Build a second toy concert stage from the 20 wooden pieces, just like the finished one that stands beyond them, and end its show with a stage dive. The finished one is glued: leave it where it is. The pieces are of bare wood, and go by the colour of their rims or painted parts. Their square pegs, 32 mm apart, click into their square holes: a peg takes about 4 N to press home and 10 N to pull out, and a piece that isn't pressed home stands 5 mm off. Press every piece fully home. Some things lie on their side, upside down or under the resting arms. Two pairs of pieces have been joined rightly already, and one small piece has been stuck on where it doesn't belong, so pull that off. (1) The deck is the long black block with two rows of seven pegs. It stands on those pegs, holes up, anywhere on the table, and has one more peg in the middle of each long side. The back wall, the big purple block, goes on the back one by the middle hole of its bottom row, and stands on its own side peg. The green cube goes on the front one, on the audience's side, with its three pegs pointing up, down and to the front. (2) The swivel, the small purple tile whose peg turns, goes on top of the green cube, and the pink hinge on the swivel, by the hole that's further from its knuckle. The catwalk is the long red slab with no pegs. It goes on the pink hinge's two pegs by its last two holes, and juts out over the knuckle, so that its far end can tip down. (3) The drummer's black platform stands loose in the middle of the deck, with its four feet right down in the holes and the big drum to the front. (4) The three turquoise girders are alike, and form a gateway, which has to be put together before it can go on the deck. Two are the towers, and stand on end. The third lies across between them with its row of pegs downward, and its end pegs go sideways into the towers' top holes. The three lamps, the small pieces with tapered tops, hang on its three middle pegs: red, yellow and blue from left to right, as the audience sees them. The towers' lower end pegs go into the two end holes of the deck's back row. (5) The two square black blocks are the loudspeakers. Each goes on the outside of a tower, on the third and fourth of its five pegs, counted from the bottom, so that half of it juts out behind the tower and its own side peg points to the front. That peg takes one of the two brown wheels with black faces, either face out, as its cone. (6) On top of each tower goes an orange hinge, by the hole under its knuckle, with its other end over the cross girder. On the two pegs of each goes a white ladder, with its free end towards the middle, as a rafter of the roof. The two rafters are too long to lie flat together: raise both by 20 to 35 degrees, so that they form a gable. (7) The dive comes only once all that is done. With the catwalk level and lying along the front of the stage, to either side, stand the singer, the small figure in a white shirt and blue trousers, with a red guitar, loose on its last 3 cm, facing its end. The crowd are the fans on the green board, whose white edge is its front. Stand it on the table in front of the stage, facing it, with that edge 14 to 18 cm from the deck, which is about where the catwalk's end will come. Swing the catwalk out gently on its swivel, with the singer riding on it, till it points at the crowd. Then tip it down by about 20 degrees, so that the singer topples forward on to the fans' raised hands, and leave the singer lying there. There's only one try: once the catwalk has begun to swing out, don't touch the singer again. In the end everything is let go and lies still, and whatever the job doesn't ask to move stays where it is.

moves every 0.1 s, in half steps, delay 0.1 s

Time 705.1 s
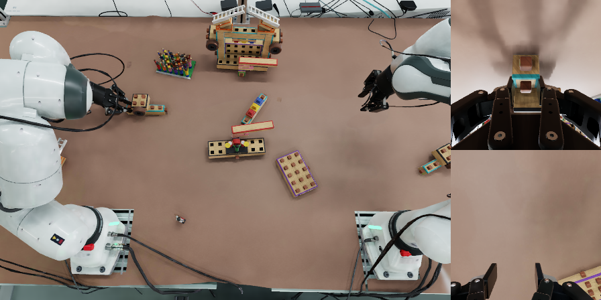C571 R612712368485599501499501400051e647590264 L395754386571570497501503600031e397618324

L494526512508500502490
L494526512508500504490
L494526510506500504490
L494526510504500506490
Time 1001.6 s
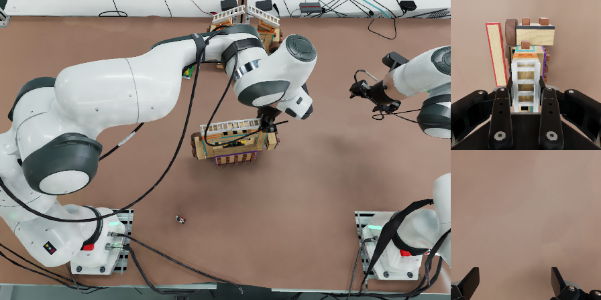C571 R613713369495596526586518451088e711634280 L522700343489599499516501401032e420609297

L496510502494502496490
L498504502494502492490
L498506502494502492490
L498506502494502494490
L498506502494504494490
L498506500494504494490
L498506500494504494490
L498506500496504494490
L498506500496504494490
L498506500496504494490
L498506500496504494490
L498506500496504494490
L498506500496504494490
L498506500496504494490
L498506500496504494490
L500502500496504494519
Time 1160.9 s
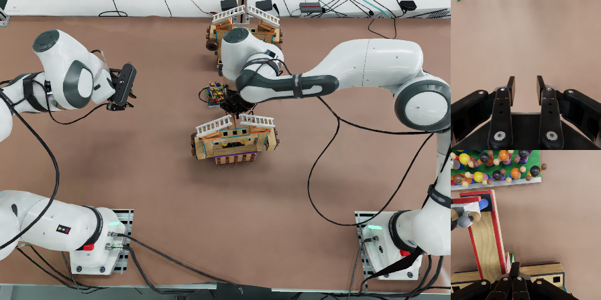C571 R505736367503598483600497504000e607638330 L412712369522597510475516405031e377590261

R498496502
hold
hold
hold
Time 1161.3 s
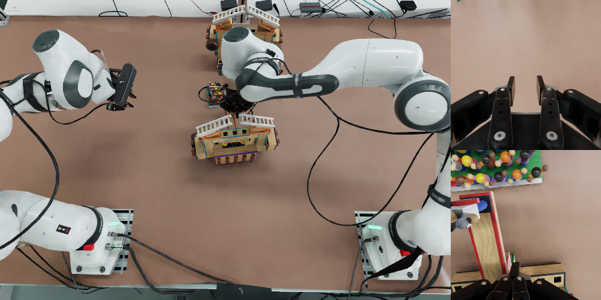C571 R504736367503598483600498504000e607638330 L412712369522597510475516405031e377590261

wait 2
R506498500
R510494500
R514486502502500500500
R516476504504500500500
R514466508512500502500
R512458512520498502500
R502458516532496502500
R496462518540496500500
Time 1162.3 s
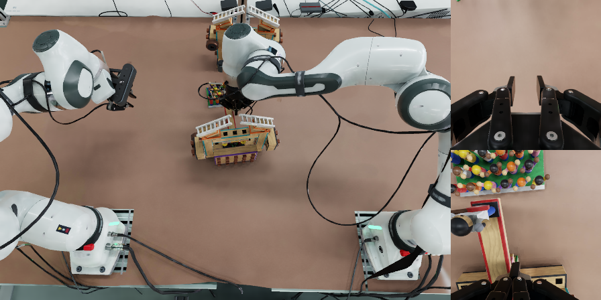C571 R502732371499599488600501505000e608636329 L412712369522597510475516405031e377590261

R484470522542496500500
R474480526542498500500
R480492526538498500500
R490502526532500498500
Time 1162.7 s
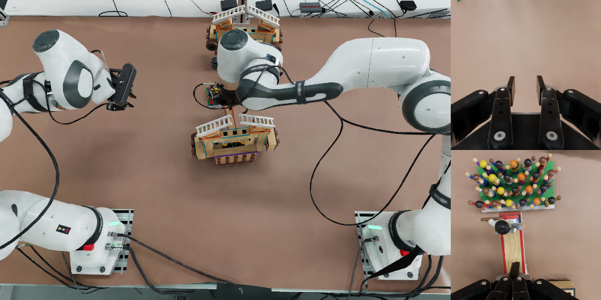C571 R496729374497600506600503509000e606633327 L412712369522597510475516405031e377590261

R504506522524502498500
R512506518518502498500
R518500514514502498500
R520496508512504498500
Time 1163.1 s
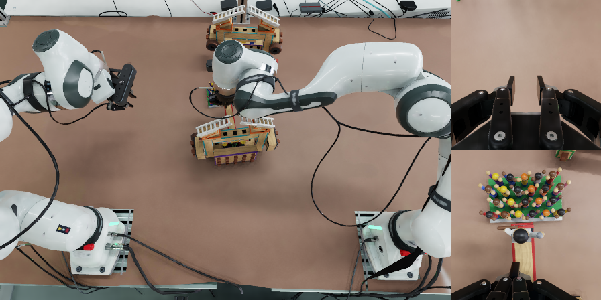C571 R493731376496599513599503510000e604634326 L412712369522597510475516405031e377590261

R520492504510504496500
R520490502508504496500
R520490502508504496500
R520490502508504496500
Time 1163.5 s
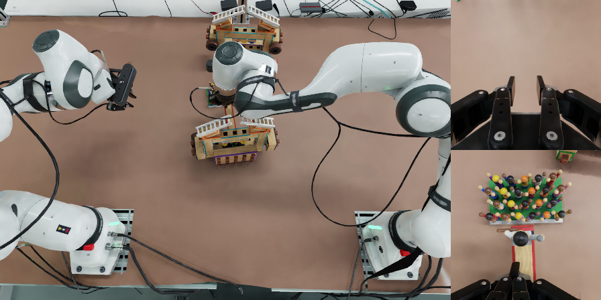C571 R494732377496599514599503510000e604633326 L412712369522597510475516405031e377590261

R518488502508504498500
R514488500506502498500
R510488500
R506492498
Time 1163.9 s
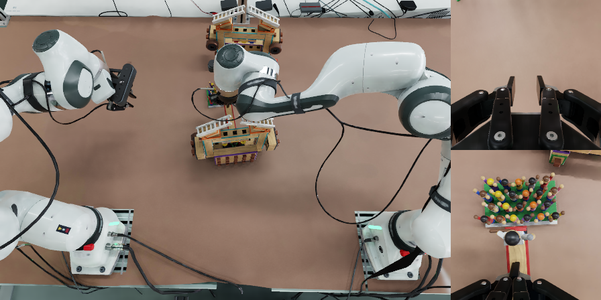C571 R496730377498598518600501509000e605631324 L412712369522597510475516405031e377590261

hold
R496504498
R494506498
R494506498
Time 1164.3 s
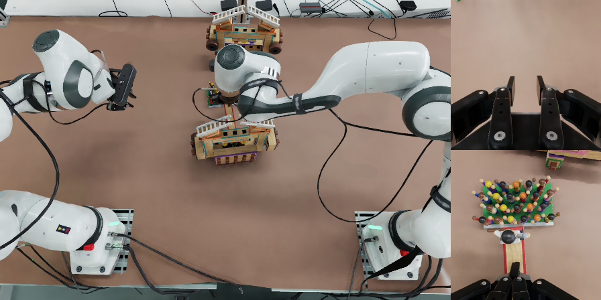C571 R497730378498598519600500509000e605629324 L412712369522597510475516405031e377590261

R494504496
R494504496
R494504496
R494504496
R494504498
R494504498
R494504500
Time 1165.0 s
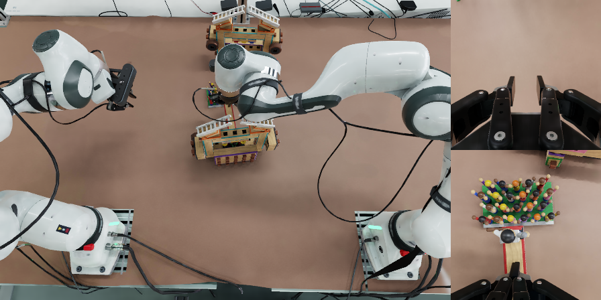C571 R497730377498598518600501508000e605629324 L412712369522597510475516405031e377590261

R494504500
R496502500
R496500502
R496498502
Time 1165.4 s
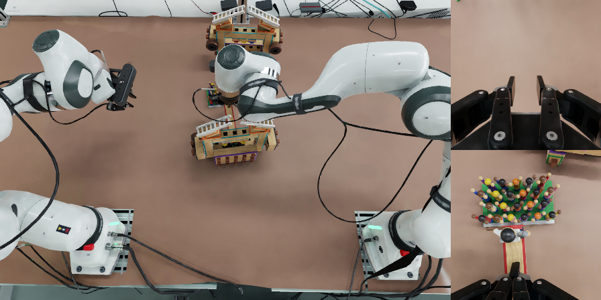C571 R496731377498598518600501508000e605630324 L412712369522597510475516405031e377590261

R496498502
R496498502
hold
hold
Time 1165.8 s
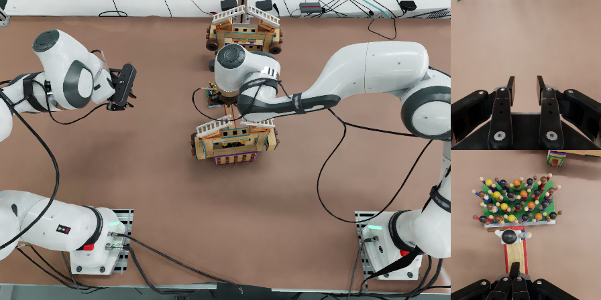C571 R496730377497598518600501508000e605630324 L412712369522597510475516405031e377590261

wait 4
R502504498
R502510498
R502514500
R502516500
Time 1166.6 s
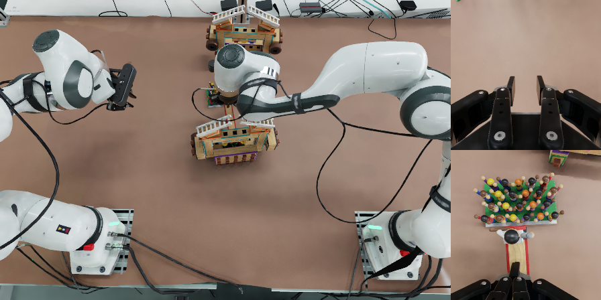C571 R495731377497598517600502509000e605631324 L412712369522597510475516405031e377590261

R502516502
R502514504
R502510506
R500506508
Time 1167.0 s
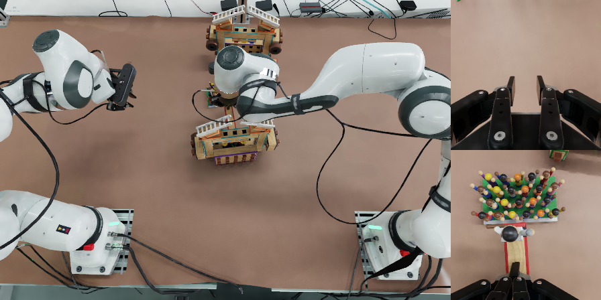C571 R496733376497599516600501509000e604632325 L412712369522597510475516405031e377590261

R500504510
R500504510
R500504512
R500506512
R500508512
R500510514
R500512514
R500512514
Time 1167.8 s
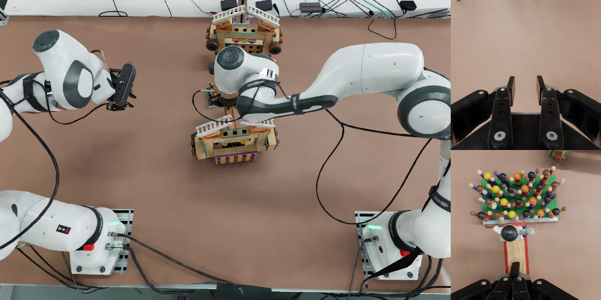C571 R496734376497599516600501509000e604632325 L412712369522597510475516405031e377590261

R498514516
R498514516
R498516516
R498516514
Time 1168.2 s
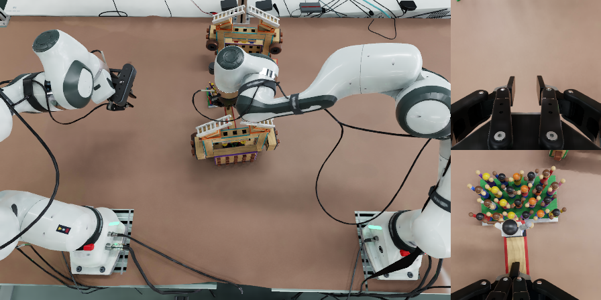C571 R496735377497599515600501508000e604633325 L412712369522597510475516405031e377590261

R498516514
R498514514506498500500
R498514514506498500500
R498512514506498500500
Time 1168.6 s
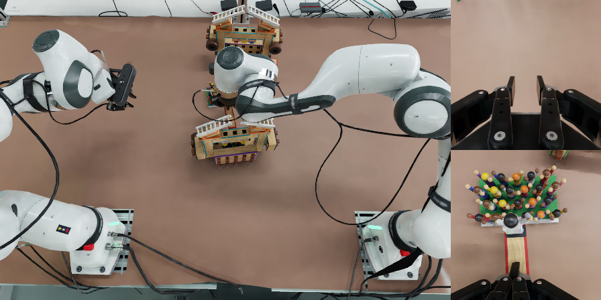C571 R496736377497599515600501508000e604634326 L412712369522597510475516405031e377590261

R498512512506498500500
R498512512506498500500
R500510512506498500500
R500510512506498500500
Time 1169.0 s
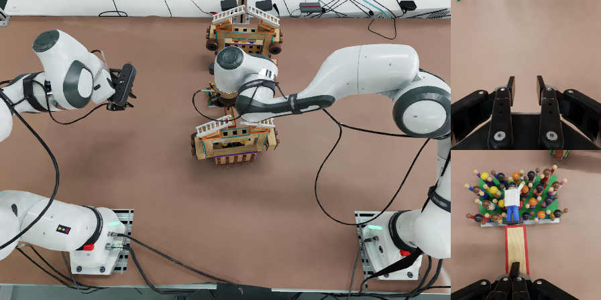C571 R496737377497599515600501508000e603634326 L412712369522597510475516405031e377590261

R500510512506498500500
R500510512506498500500
R500510512506498500500
R500508510506498500500
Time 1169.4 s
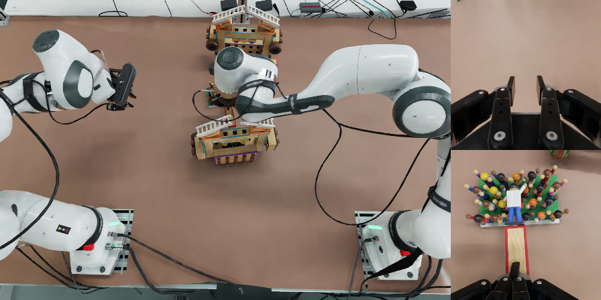C571 R495737378497599515600501508000e603634326 L412712369522597510475516405031e377590261

R500504506
hold
hold
hold
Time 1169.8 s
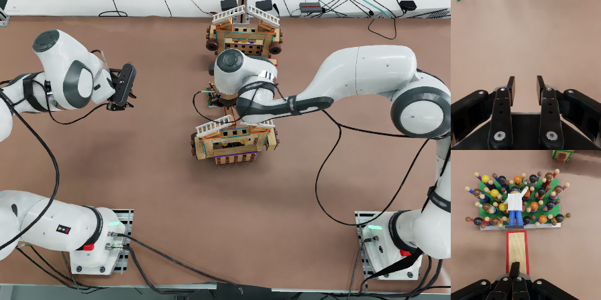C571 R495738379497598517600501510000e603635326 L412712369522597510475516405031e377590261

hold
R504486496
R504476494
R506458490
R508442486
R528426484500504500500
R552418482498508498500
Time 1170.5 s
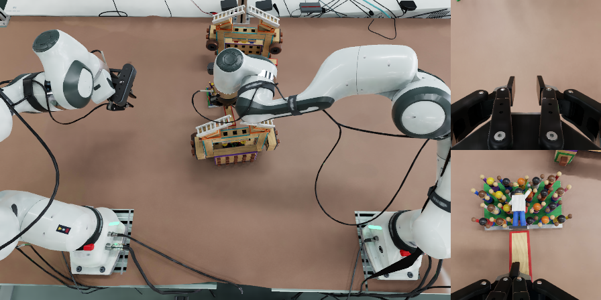C571 R494735379496598518599502510000e604634325 L412712369522597510475516405031e377590261

R582424487496512498500
R604434487494514498500
R644448479492520498500
R674458469490524500500
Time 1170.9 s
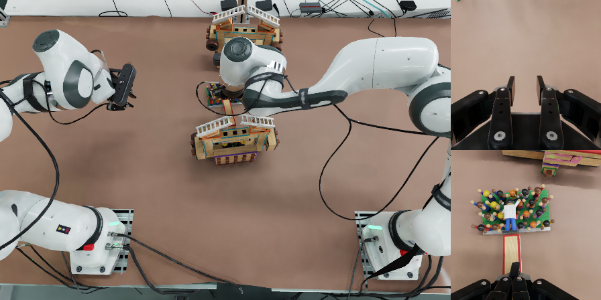C571 R502725381496598519600503505000e612625324 L412712369522597510475516405031e377590261

R696464462490530500500
R710468458490532500500
R716468454492536498500
R714470452494538498500
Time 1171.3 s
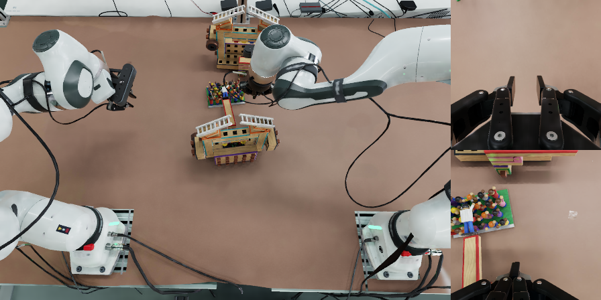C571 R523721381494599514600507493000e626614319 L412712369522597510475516405031e377590261

R712470452494538496500
R712472454496538494500
R712476458496536492500
R692482464498532490500
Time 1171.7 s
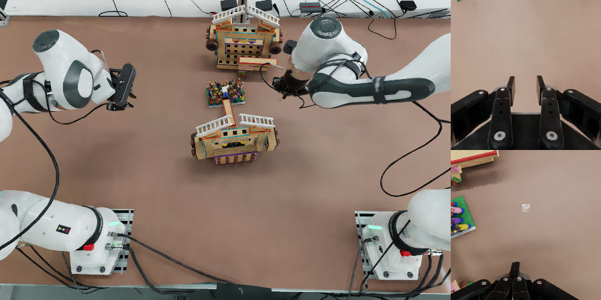C571 R552715377491599507595511472000e637600301 L412712369522597510475516405031e377590261

R666494473502526486500
R674500479506528480500
R686494483508532480500
R696480488508532482500
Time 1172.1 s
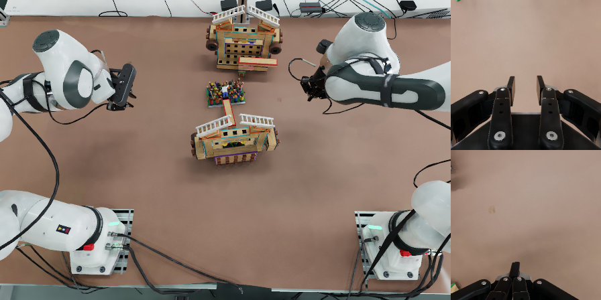C571 R575715374493600504591508460000e629592279 L412712369522597510475516405031e377590261

R694470484504532488500
R668470479502526492500
R642474475500522496500
R608482473498516498500
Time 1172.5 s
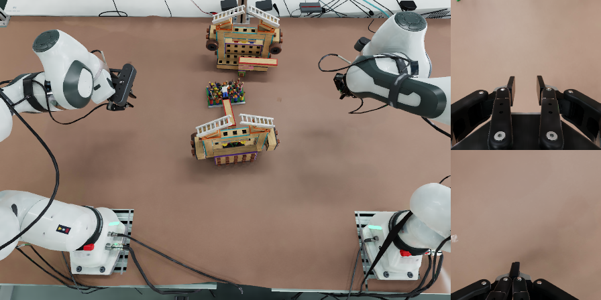C571 R599711375499600506586505448000e621592266 L412712369522597510475516405031e377590261

R582484471498512500500e464512450
R548488472498508502500e464512456
R528490474
R518492476
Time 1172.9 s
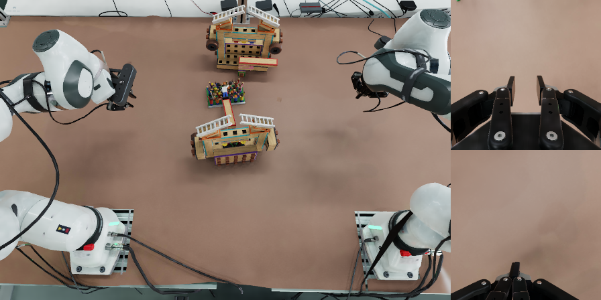C571 R610710374498600505583504444000e620592263 L412712369522597510475516405031e377590261

R514494476
R514496476
R514494482
R512492490
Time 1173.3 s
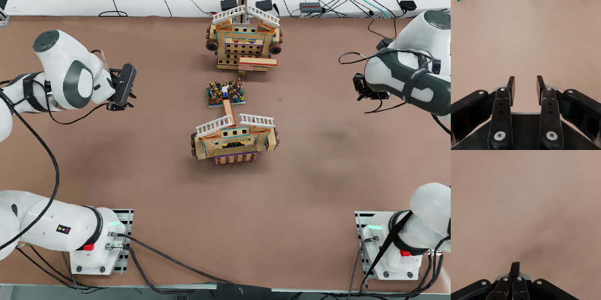C571 R611710372498600504582505443000e618593261 L412712369522597510475516405031e377590261

R506492496
R500494500
hold
R496500504
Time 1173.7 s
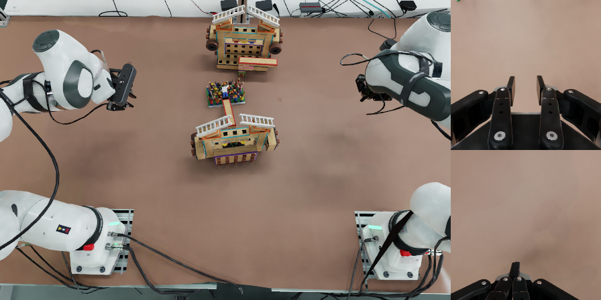C571 R612709371499600506582504443000e615594258 L412712369522597510475516405031e377590261

R498502504
R498502504
R496502504
R496502504
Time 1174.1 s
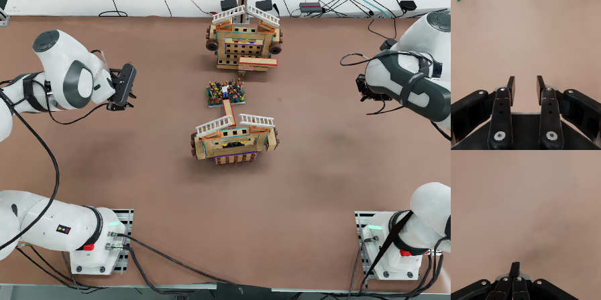C571 R613709371500600506582504443000e615594258 L412712369522597510475516405031e377590261

R494502502
R494502502
R494502502
R494502502500500502540
R494502504500500502540
R494502504500500502540
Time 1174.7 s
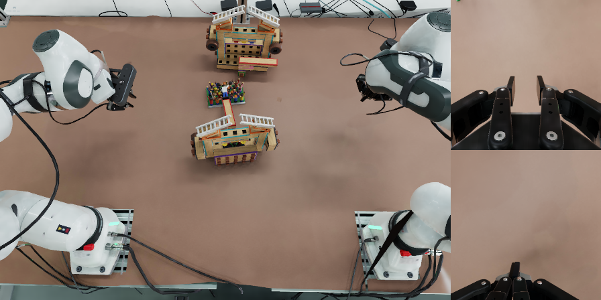C571 R613709371500600506582504443014e615594258 L412712369522597510475516405031e377590261

R494502504500500502540
R494502504500500502532
R494502504500500502519
R496502504500500502507
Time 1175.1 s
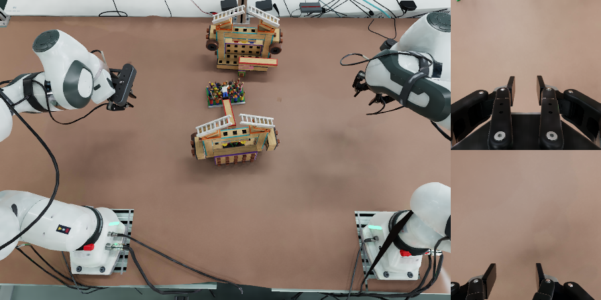C571 R613709371499600506582504443059e615594258 L412712369522597510475516405031e377590261

R496500504
R498500504
hold
hold
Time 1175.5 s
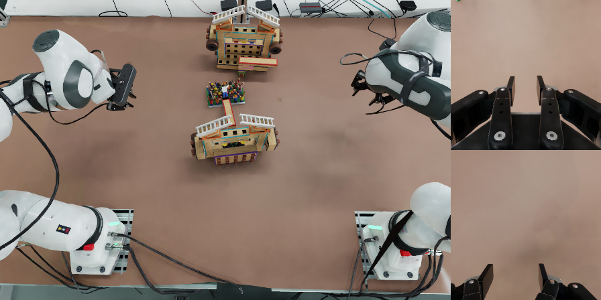C571 R612709371499600505582504443060e616594259 L412712369522597510475516405031e377590261

hold
hold
hold
hold
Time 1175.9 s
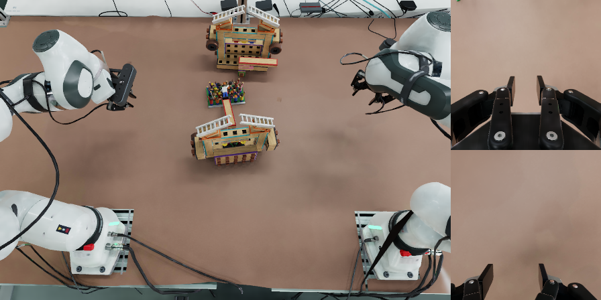C571 R612709371499600506582504443060e616594259 L412712369522597510475516405031e377590261

hold
hold
hold
hold
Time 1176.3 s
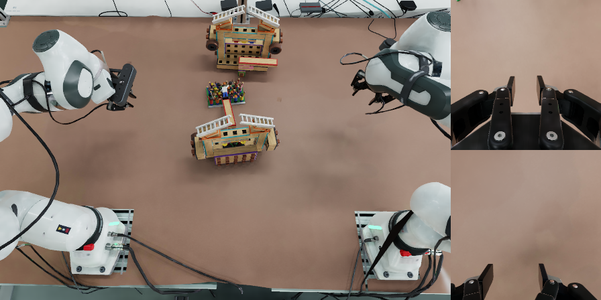C571 R612709371499600506582504443060e616594259 L412712369522597510475516405031e377590261

hold
hold
hold
hold
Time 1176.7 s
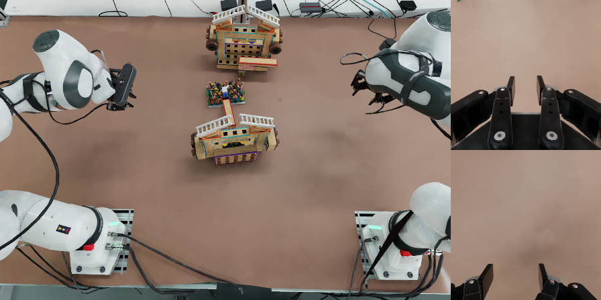C571 R612709371499600506582504443060e616594259 L412712369522597510475516405031e377590261

done
